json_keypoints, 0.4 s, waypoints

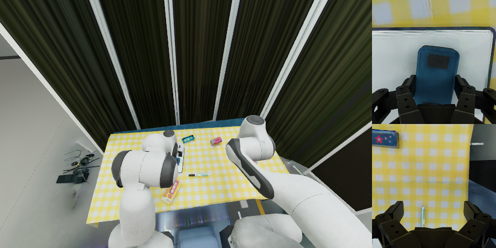R 337 -246 301, 0 -2 -100, -100 -1 0, 85. L 513 137 33, 0 0 -100, -99 17 0, 52. Camera -47 64 1071, 66 -4 -75, -8 -100 -2
{"right": {"points": [337.3, -243.3, 421.4, 389.7, -245.7, 301.4, 284.7, -246.9, 301.5]}, "left": {"points": [513.9, 136.1, 153.4, 478.1, 142.6, 33.6, 548.8, 130.5, 33.3]}}

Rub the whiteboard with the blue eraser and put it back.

{"left": {"points": [469.6, 144.3, 143.9, 453.6, 147.1, 23.9, 485.2, 141.9, 23.8]}}
